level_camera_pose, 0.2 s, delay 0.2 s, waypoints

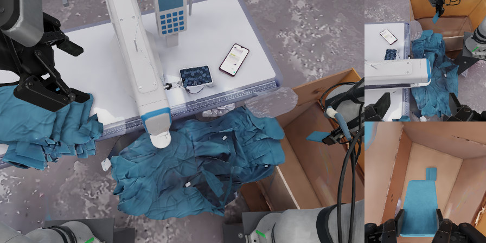R 571 900 286, -4 100 -1, 80 3 60, 52. L -160 366 222, 48 87 12, 24 0 -97, 89. Camera 926, 1 93 36, 100 -1 0
R643725321496600499580503560052 L460591305548587512524500403089

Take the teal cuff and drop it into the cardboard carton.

R646731324500600500580500560012
